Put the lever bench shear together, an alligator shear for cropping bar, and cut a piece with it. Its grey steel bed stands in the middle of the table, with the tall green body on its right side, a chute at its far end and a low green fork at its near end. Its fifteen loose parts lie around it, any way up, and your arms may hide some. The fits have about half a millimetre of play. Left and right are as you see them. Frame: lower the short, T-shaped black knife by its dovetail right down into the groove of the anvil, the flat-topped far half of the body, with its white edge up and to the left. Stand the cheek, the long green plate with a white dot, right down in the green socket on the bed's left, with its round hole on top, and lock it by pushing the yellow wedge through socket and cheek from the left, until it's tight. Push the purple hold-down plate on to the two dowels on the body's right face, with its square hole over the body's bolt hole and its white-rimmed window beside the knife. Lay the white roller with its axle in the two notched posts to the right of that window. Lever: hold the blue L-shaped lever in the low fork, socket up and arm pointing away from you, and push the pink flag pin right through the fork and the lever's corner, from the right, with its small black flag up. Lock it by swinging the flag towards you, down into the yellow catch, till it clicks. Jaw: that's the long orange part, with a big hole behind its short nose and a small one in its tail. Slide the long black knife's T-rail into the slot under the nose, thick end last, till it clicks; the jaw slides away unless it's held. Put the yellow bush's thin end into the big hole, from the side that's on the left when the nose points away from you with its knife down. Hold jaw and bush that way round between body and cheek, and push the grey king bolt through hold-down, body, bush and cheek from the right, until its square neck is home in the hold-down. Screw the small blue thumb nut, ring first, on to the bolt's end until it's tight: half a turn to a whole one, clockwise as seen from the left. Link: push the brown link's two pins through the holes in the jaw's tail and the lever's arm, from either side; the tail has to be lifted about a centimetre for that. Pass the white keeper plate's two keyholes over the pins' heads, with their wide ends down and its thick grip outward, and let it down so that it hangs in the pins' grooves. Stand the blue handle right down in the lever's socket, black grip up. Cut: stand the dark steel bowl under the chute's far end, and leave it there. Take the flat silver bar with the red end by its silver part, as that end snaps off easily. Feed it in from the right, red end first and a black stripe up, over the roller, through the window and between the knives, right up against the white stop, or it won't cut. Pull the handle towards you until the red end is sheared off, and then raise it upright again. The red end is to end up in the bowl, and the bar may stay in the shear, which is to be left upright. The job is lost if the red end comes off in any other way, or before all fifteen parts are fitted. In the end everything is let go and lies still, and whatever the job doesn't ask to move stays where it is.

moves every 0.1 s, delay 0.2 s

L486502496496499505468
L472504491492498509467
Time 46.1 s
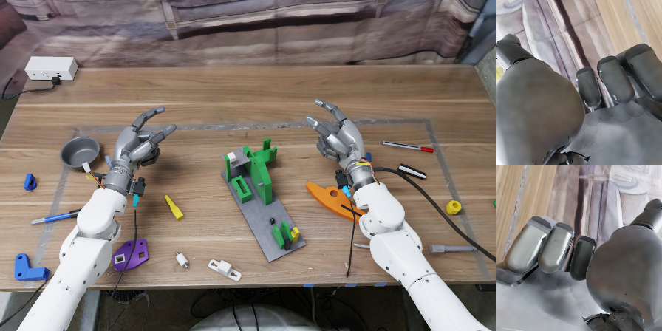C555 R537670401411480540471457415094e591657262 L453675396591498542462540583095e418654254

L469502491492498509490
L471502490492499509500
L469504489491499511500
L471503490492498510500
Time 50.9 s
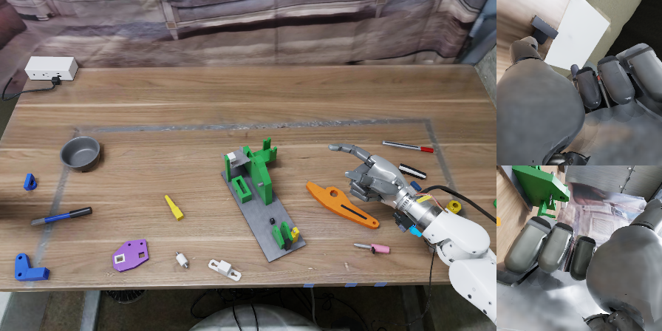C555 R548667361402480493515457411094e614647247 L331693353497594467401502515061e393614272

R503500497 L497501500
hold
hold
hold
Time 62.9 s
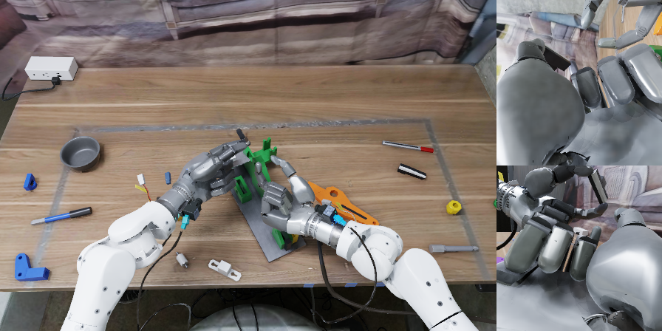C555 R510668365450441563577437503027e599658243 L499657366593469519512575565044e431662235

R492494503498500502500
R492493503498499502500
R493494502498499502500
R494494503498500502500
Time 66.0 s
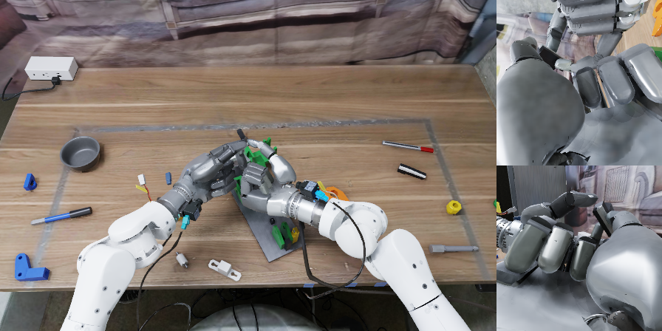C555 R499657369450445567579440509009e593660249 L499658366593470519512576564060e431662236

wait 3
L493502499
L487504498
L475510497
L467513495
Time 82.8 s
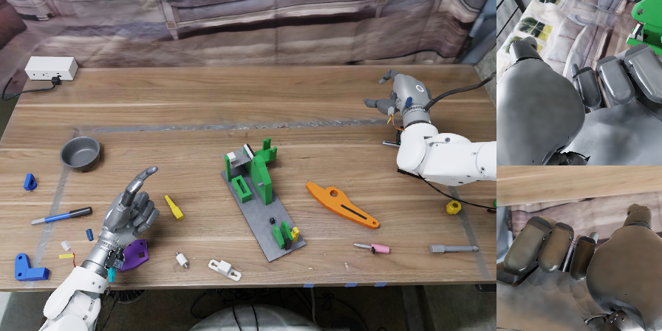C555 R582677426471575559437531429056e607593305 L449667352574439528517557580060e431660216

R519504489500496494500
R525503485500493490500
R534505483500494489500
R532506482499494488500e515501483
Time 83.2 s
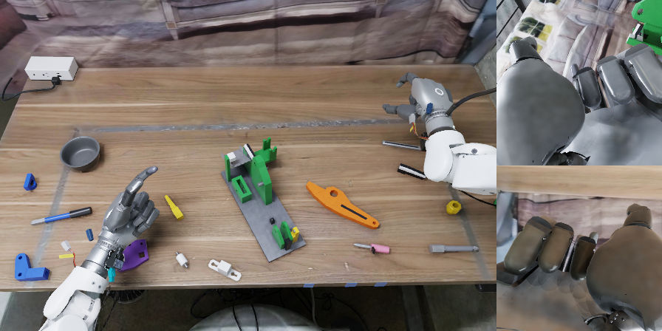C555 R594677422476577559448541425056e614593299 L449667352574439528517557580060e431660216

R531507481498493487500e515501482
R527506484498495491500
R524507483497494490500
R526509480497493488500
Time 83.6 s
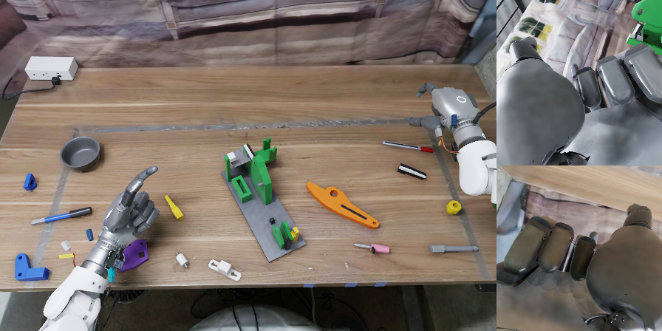C555 R607679415484581557463548421056e620593293 L449667352574439528517557580060e431660216

R525508482497495490500
R525510481496495489500
R525511480495493488500e510500485
R524510482495495490500e509502485
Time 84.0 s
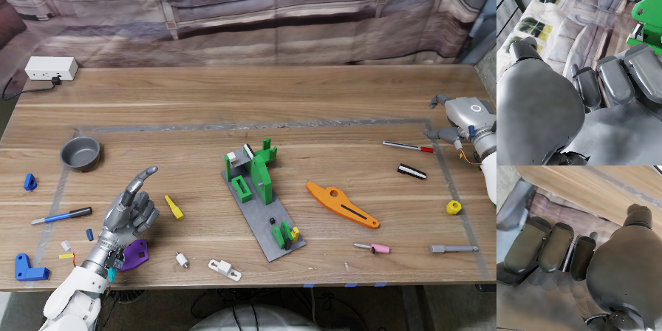C555 R616683408492585553477550416056e623591290 L449667352574439528517557580060e431660216

R525509482496496490500
R522510481495494489500
R524510482495496490500
R524510481494496490500
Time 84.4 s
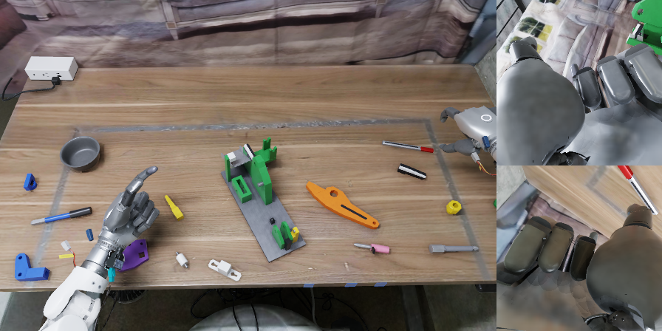C555 R623686401499588548491548413056e626591286 L449667352574439528517557580060e431660216

R525511478493494489500e507499487
R525509480494496490500e507501487
R526507482494497491500
R524508481493495489500
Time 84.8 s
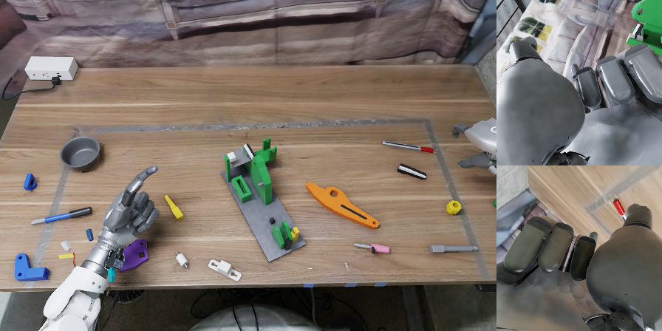C555 R634692392511591540507539408056e628590282 L449667352574439528517557580060e431660216

R526508481494496490500
R526508479493497490500
R528509477492496489500e505500488
R526507480493497490500e505502488
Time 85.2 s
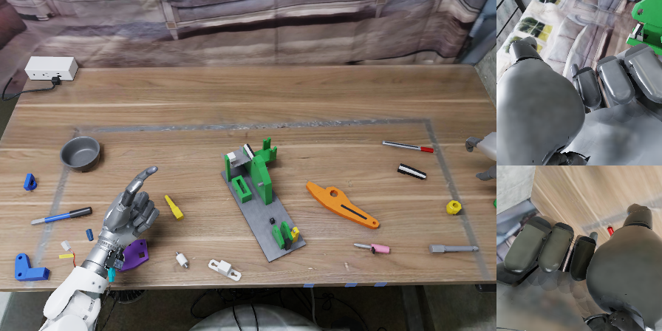C555 R642695386520592534516531406056e629589280 L449667352574439528517557580060e431660216

R527504483494498491500
R525504483493496491500
R527504482493497491500
R517503489495499494500
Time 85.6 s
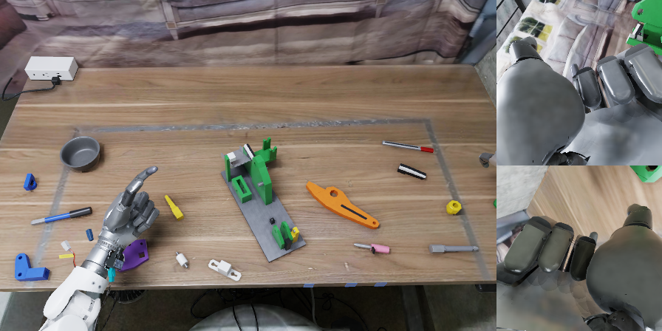C555 R654698377534591526526517405056e631588276 L449667352574439528517557580060e431660216

R513505493497499495500e501504497
R512507493497498495500e500507499
R514508492497500496500
R511506494497500497500
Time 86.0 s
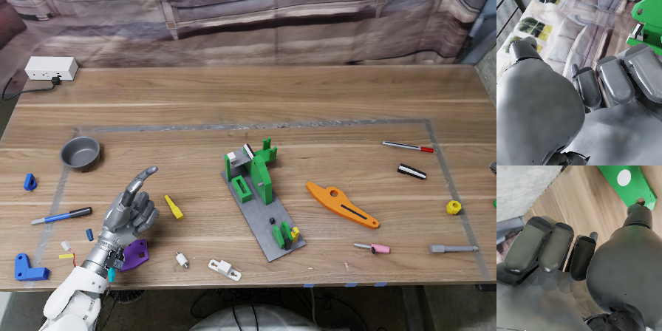C555 R661700373541589521530509405056e631588276 L449667352574439528517557580060e431660216

R509506495497499497500
R508505496498499498500
R507505495498499498500
R507505495498500498500
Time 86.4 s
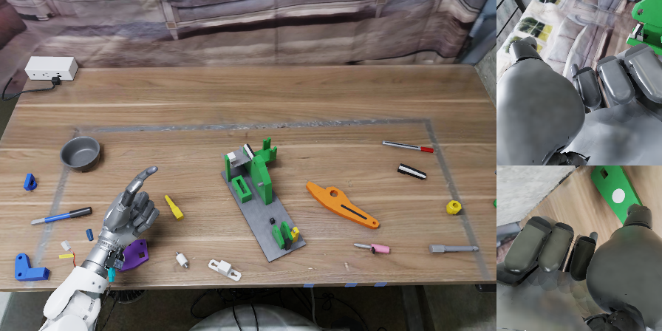C555 R665702371545588519531504405056e630590277 L449667352574439528517557580060e431660216

R506505496498499498500
R506505496498499498500
R504503497
R502502498
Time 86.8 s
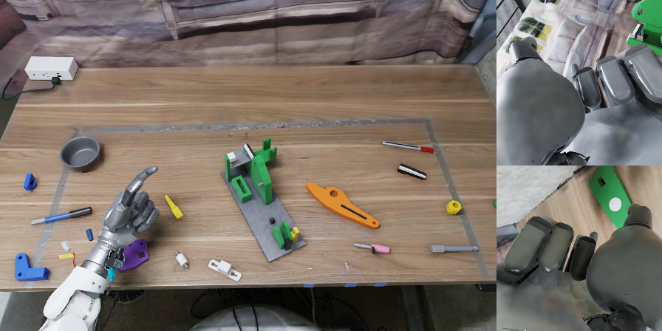C555 R667704370546587518532502405056e630590278 L449667352574439528517557580060e431660216

R501501498
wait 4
R501503500
R502506501
R502508501
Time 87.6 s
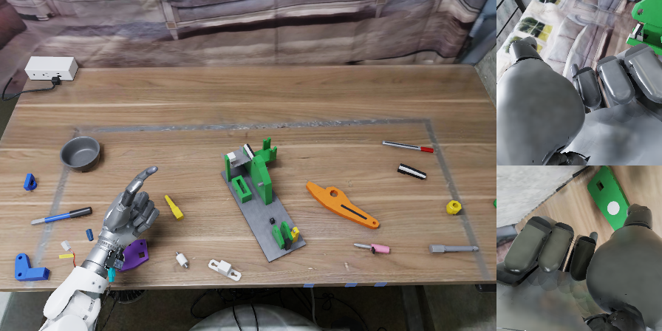C555 R668704369547587517533501405056e629591279 L449667352574439528517557580060e431660216

R502508501
R502508501
R502508501
R502508500
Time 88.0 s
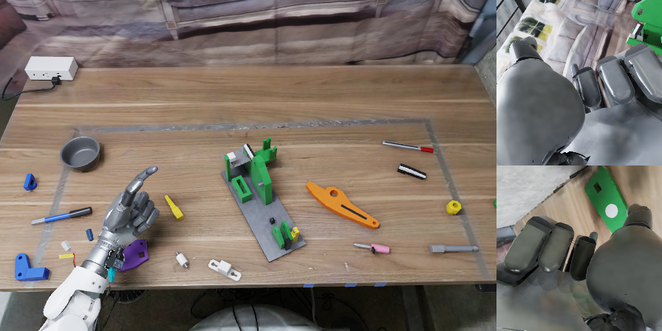C555 R668707369547587517533501405056e628594281 L449667352574439528517557580060e431660216

R503508500
R502508501
R502507501500501500500
R502507501
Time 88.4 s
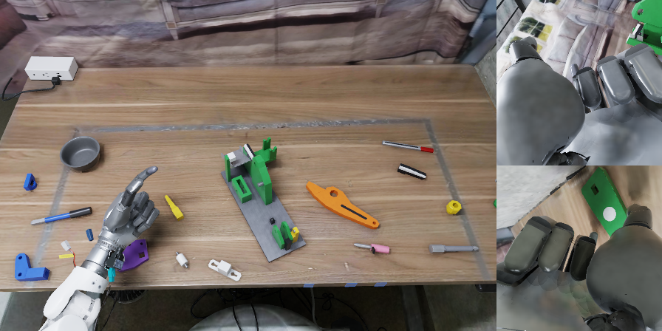C555 R669710370547587517533501405056e627597283 L449667352574439528517557580060e431660216

R502508501
R502507501
R502507499500500500460
R501506500500500500460
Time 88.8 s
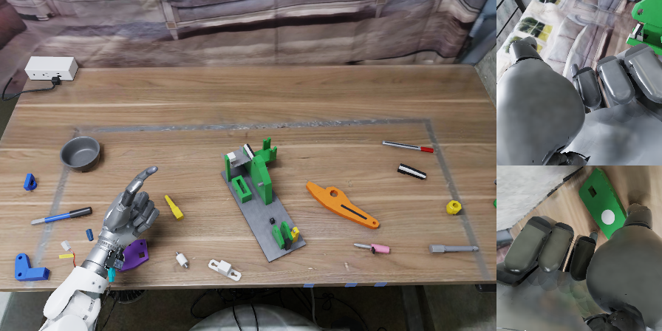C555 R670713370547587517532501405056e625600284 L449667352574439528517557580060e431660216

R500504500500500500467
R499504498499500500467
R500500500500500500467
hold
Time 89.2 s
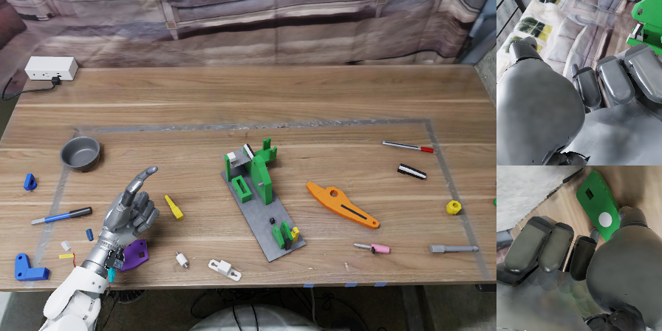C555 R670713371547587517532502405036e624602285 L449667352574439528517557580060e431660216

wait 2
R500495500
R500490500
R500484502
R499481503
R499486503
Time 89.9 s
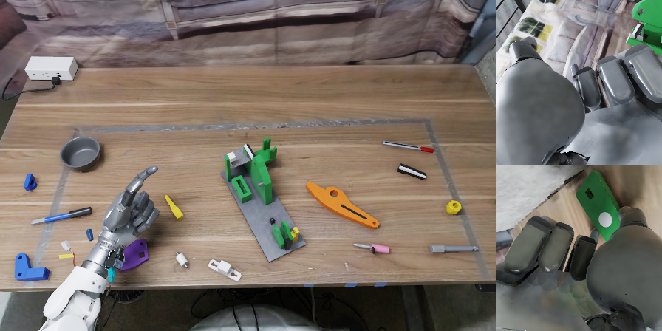C555 R671711370547587517532501405036e625600284 L449667352574439528517557580060e431660216

R500493503
R500498502
hold
hold
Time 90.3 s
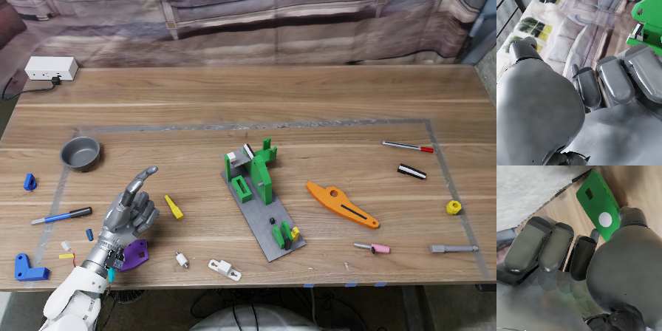C555 R670708371547587517532502405036e627595282 L449667352574439528517557580060e431660216

R487493500498501502490
R474486499495502505490
R464480502495502507490
R476484505498501504490
R475489503498501505490
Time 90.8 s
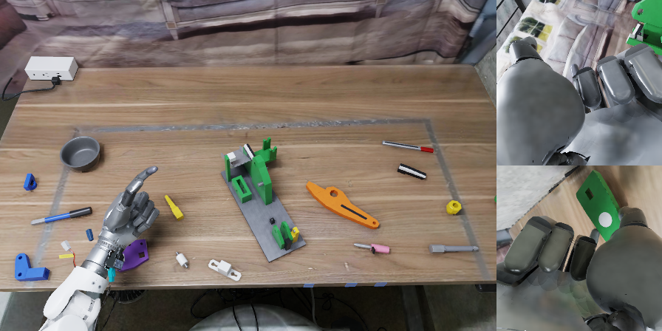C555 R665705369544589511529497404036e629591280 L449667352574439528517557580060e431660216

R469491499495503506490
R462489500494503507490
R474491503498501505490e503496492
R475492502497501504490e503498493
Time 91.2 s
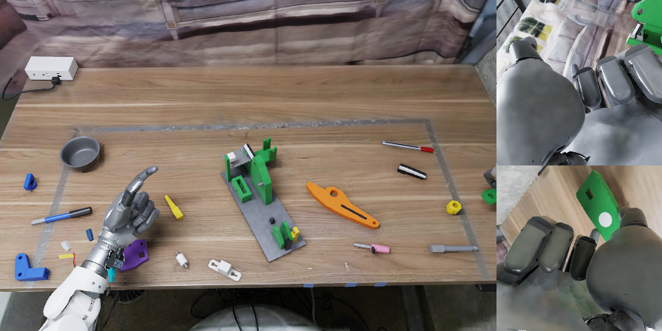C555 R654701368538592503526492404036e630586277 L449667352574439528517557580060e431660216

R469492499495503505490
R459487502495502508490
R474490503498501505490
R476491502497501504490
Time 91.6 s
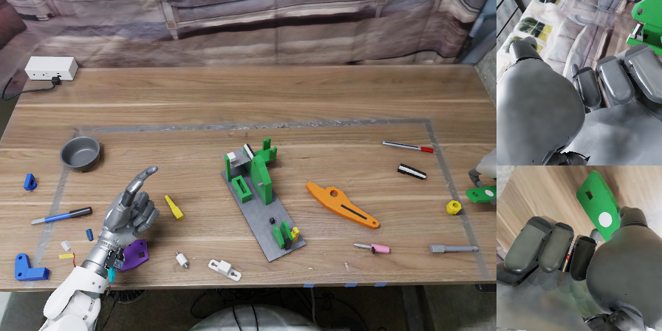C555 R642698367532595495524487404036e631584275 L449667352574439528517557580060e431660216

R470491499495502505490
R462489500494502507490
R474491502497501505490
R475492501497501504490
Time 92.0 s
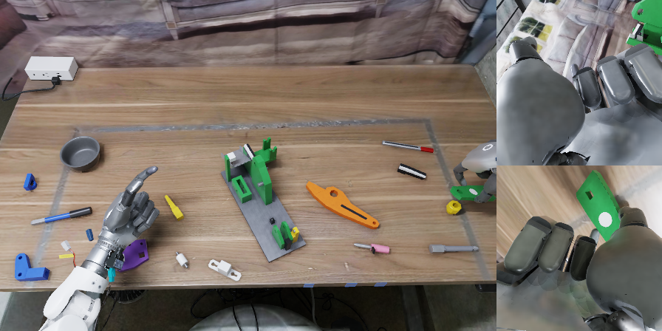C555 R631695365525596488522482404036e631582275 L449667352574439528517557580061e431660216

R470491499495502505490
R462489500494502507490
R475492502497501504490
R477493500497501504490 L509498500499502505493
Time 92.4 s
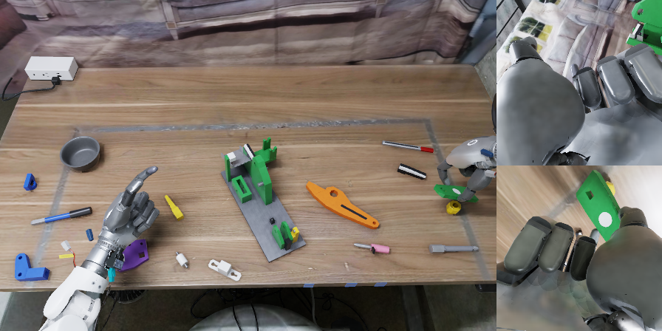C555 R620692364518596480520476405036e631580276 L449667352574439528517557580061e431660216

R471492498495503505490 L518496501499503510493
R463489499494502506490e495491510 L523494500499504512500
R475492501497501504490e496492508 L516496499500503508500
R478494499496501503490 L516496499500503508500
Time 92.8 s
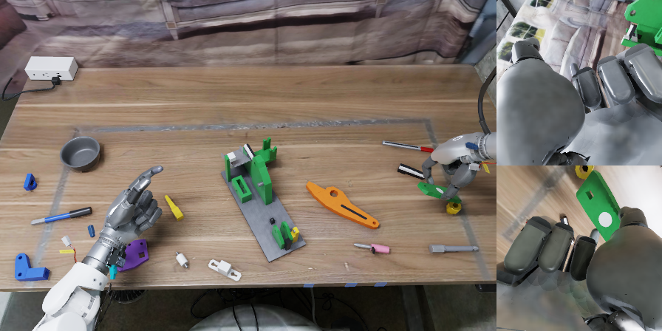C555 R608689363510596473519471406036e630579278 L454667353580446527514560579055e429659216

R472494497494503505490 L520497500499504510500
R462490498494502507490 L524493500499505512500
R476494499496501504490 L516495500499503508500
R477495498496501504490 L517495499500503507500
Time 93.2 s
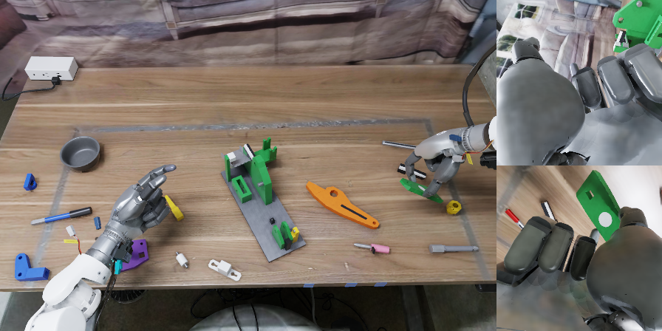C555 R597686362503594466518466408036e628576281 L461665353587458524509563577055e426658216

R470494498495502505490 L521497499499503510500
R463492497494502506490 L524494500499504512500
R476494498496501504490 L516494499500503508500
R477495498496501504490 L517493500500503508500
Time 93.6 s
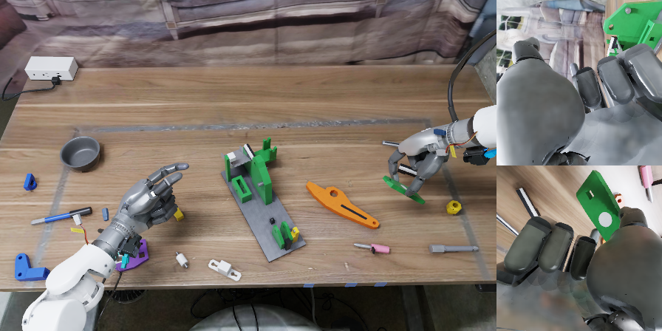C555 R588684361496592460518461410036e627575283 L467665354592468522504565576055e423657216

R470493497494503505490 L521495501499504510500
R463491497494502506490 L525491501500505512500
R476495498496501504490 L516493501500503508500
R476495498496501504490 L517493500500503507500
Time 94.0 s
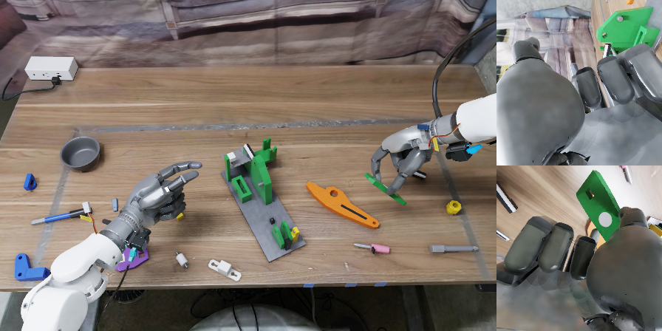C555 R575680360488587453518455412036e625574287 L475663354597484518497568574055e419655219

R470494497494502505490 L520495501499504510500
R463491497494502506490 L525492501500505512500
R477495498496501504490 L516492501501503508500
R477495497496501504490 L517493500500503508500
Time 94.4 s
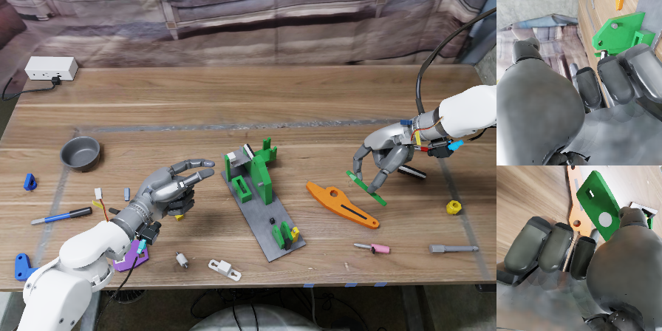C555 R563677359481582447519450415036e622573290 L482662355599497514492569572055e416654223

R470494497494503505490 L520495501499503511500
R463491497494502506490 L525490501500505512500
R476495497496501504490e497505505 L517492501501504508500
R476495497496501504490e497507505 L517492501501503508500
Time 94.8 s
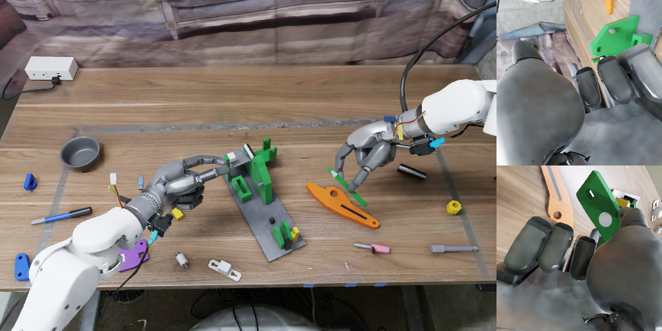C555 R552674357473577442519445419036e620573293 L489661355599511510485569571055e414654231

R469493497494503506490 L520495501500503510500
R464491496494502507490 L524491501500505511500
R476495497496501504490 L517492501500503508500
R481497497497501503490 L517494501501502505500
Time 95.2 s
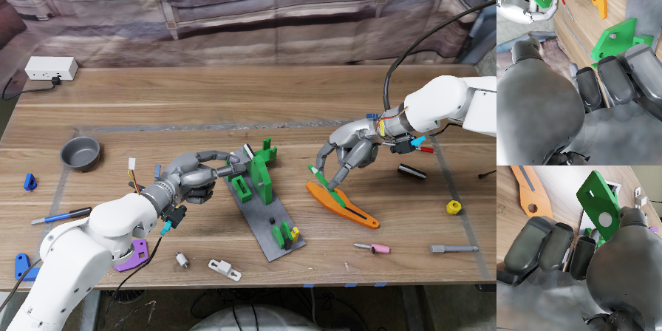C555 R541671356466570437521441422036e618575296 L496660355597524506479567571055e414654240

R481496498497501503490 L518498500500502504500e503498520
R481496498497501503490 L518499500500502504500e502496520
R485497498497501503490 L513500501501502504500
R488498498498501502490 L511500501500502503500
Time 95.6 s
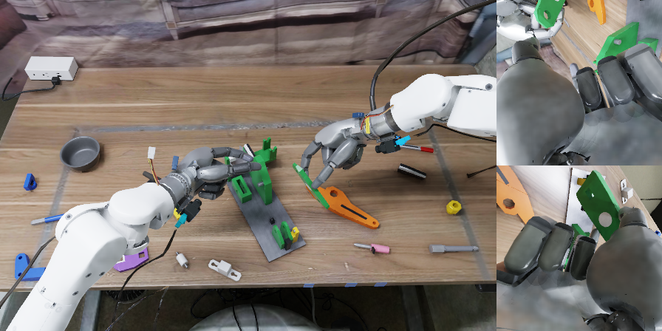C555 R533670355462566435522438425036e615575298 L503658356595531503476566571055e415653249

R491499499498500501490 L508500501
R491498499498500502490 L507499501500500502500
R492498500 L507501500
R492499500499501501490 L508499500500501502500e496494512
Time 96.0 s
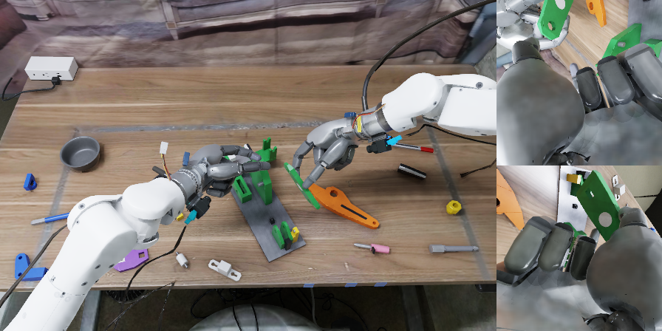C555 R529669354460562433523436427036e614576299 L507659356594535501474565571055e416653254

R492498500499501501490 L508499500e494492513
R494499499 L502499503
R497500499
R498500499
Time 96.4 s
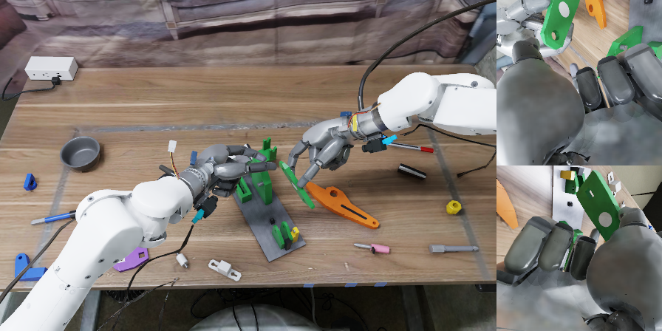C555 R527668354458561433523436427036e613576300 L509659356593537501474565571055e416651257

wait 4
L507504499
L512506499
L514506497500502499500
L512505498e497497503
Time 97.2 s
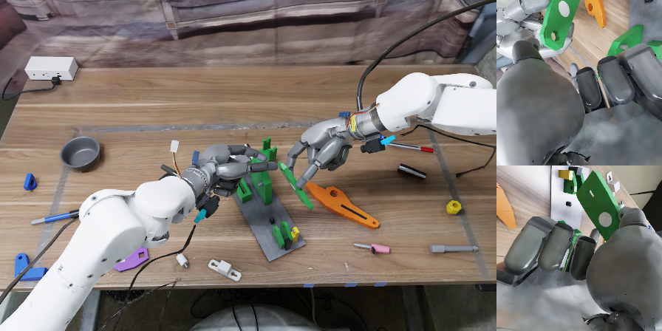C555 R526668354458561432524435427036e613576300 L511660356593538501473565571055e416651258

L509505498
L507505499
L505503499
L506502500
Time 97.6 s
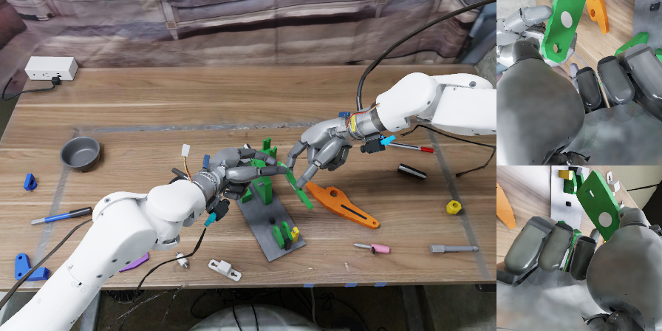C555 R526668354458561432524435427036e613576300 L515662356593537499475565572055e417651259

L507501500
L507501500e499498503
L504501500500500499460e497497502
L501501500501500500460
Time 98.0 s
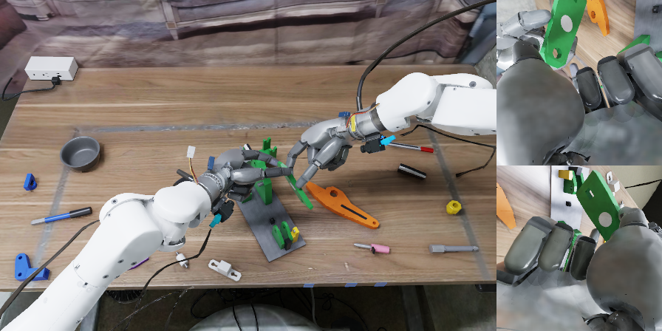C555 R526668354458561432524435427036e613576300 L517663356593537499475565572055e418652260

L500501500500500500469
L500501500500500500469
L500501500500500500469
hold
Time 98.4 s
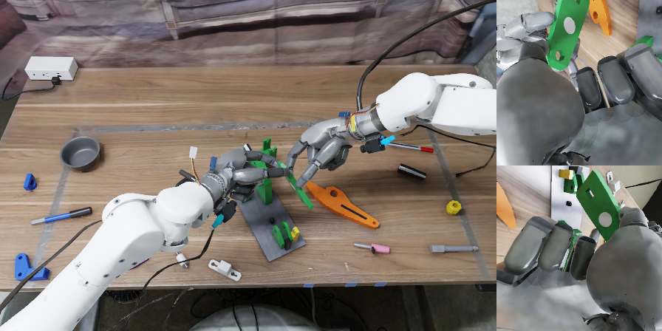C555 R526668354458561433523436427036e613576300 L518663356593536499475565572034e417651260

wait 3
R500500499499500500525
R500500499499500500525
R500500500500500501520
R501501502
R502502502
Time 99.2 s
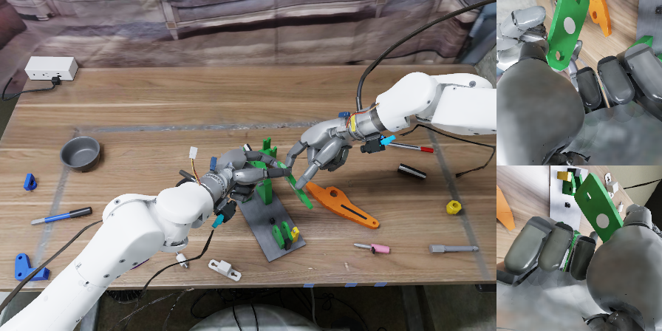C555 R526668353458560432524435428053e613576300 L518663356593536500475565572034e417651260

R501501502
hold
hold
hold
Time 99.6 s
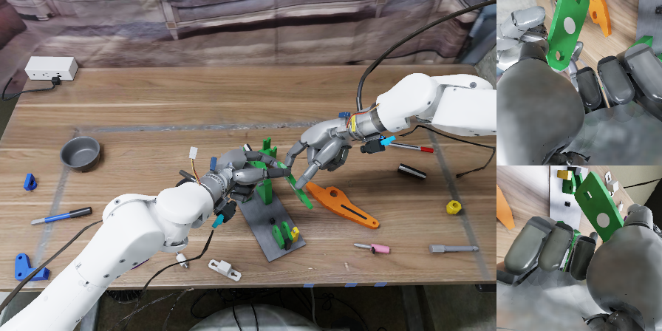C555 R526668354458560432524435428056e613576300 L518663356593536500475565572034e417651260

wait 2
R503496504
R506491508
R511484517
R514477524
R510483519
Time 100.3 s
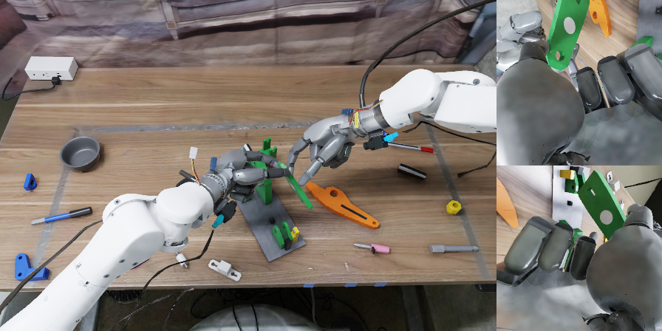C555 R528666356458560432524435428056e613576301 L518663356593536499475565572034e417651260

R514496519502505504500 L493504491505500505490
R521505520502510508500 L486508483509500511490
R521508517501509506500 L491508482507501509490
R520509516502509507500 L492508487507501508490e483490494
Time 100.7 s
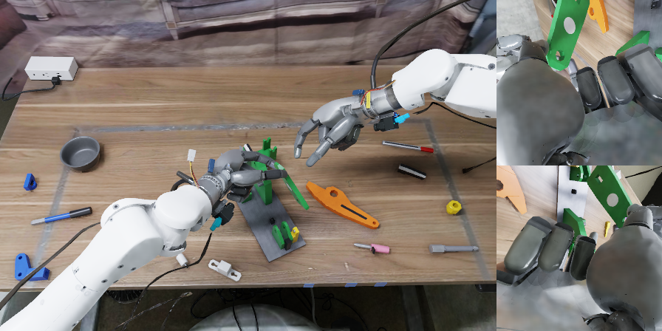C555 R532661364453559435524437426056e613577301 L516664355591541502471560575034e415650259

R521507521503511510500 L487509492510501511490
R521509517501509507500 L490508493508501509490
R520510516501509507500 L492507498508501509490
R521507521503511509500 L488509503510501511490
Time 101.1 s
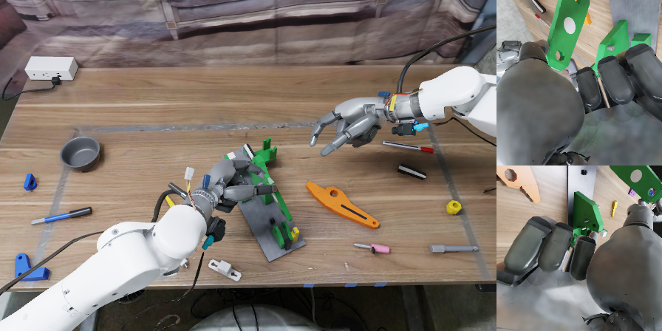C555 R541664372438555444519442421056e616584298 L511667350584554507464546581034e408646256

R521509517502509506500 L490507503507501508490
R510506506500504502500 L489508509508501509490
L485509519511500513490
R498499500 L483512526511500513490
